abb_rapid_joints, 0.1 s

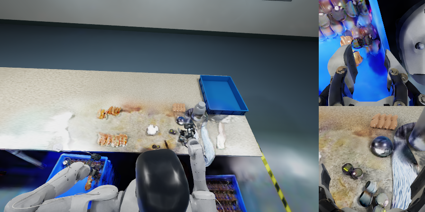R joints -81 -71 89 -118 -71 1 53, 556 -234 386, 95 16 -27, 17 -99 0, 126. L joints 62 26 -16 -125 6 -5 -28, 215 468 235, 24 -6 -97, -29 -96 -1, 45. Camera -54 5 1363, 65 -1 -76, 2 -100 3
T_ROB_R: MoveAbsJ [-80.8,-71.2,88.5,-118.2,-70.6,1.1,53.1], vmax, fine, tool0;
T_ROB_R: g_MoveTo 126.2;
T_ROB_L: MoveAbsJ [62.0,25.8,-15.9,-124.7,5.9,-5.3,-28.3], vmax, fine, tool0;
T_ROB_L: g_MoveTo 44.5;

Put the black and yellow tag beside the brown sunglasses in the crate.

T_ROB_L: MoveAbsJ [61.7,22.7,-19.5,-127.0,6.7,-3.0,-32.4], vmax, fine, tool0;
T_ROB_L: g_MoveTo 45.5;
